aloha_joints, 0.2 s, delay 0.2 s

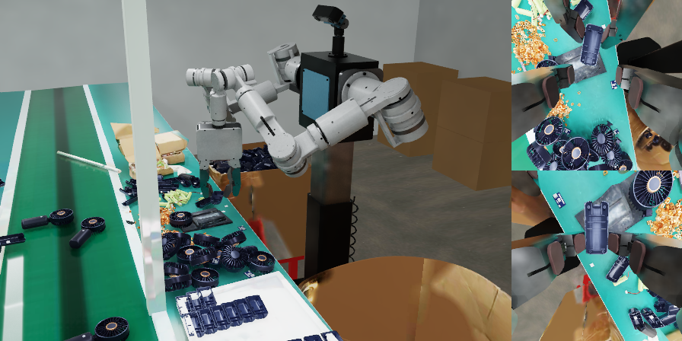R joints 160 -87 -125 -83 54 125 -10, 430 -98 85, 8 17 -98, 89 -46 -1, 42. L joints -147 -102 148 -85 -57 106 23, 446 -11 133, -7 -26 -96, -97 26 0, 95. Camera 949 1736 879, -32 -88 -34, -94 34 0
[-2.572, -1.784, 2.589, -1.492, -0.992, 1.854, 0.406, 0.93, 2.797, -1.523, -2.177, -1.441, 0.951, 2.184, -0.172, 0.42]

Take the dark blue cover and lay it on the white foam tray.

[-2.572, -1.784, 2.589, -1.492, -0.992, 1.854, 0.406, 0.93, 2.806, -1.593, -2.142, -1.337, 0.900, 2.158, -0.434, 0.40]
